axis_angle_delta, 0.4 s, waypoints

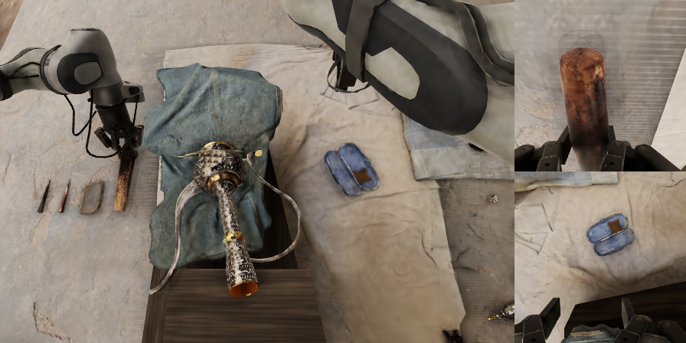R 571 -343 389, 0 -7 -100, -100 1 0, 69. L 581 220 30, -52 -2 -86, 3 -100 1, 41. Camera 165 -211 872, 39 4 -92, 1 -100 -4

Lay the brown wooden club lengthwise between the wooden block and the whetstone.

right rotation: -1.00 0.07 -0.06 0.1; gripper: 6.9
left position: 0.0 0.0 -1.2; rotation: 0.36 -0.02 -0.93 1.8; gripper: 0.0
